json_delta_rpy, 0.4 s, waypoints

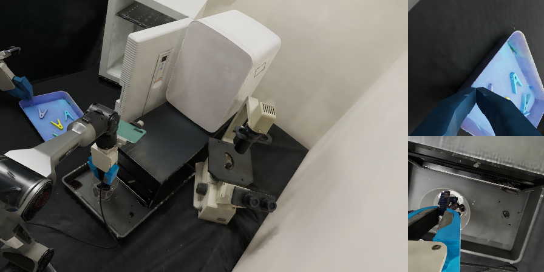R 289 -205 91, 17 4 -98, 24 -97 1, 11. L 329 276 47, 46 -37 -81, 53 -61 59, 0. Camera -109 -565 900, 71 23 -67, 57 -75 35

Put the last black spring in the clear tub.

{"right": {"position": {"x": 9.1, "y": 1.2, "z": -31.9}, "rotation": {"roll": -0.1, "pitch": 1.5, "yaw": -0.4}, "grip": 0.17}, "left": {"position": {"x": -1.8, "y": 1.7, "z": -3.1}, "rotation": {"roll": 0.7, "pitch": 0.5, "yaw": -0.5}}}
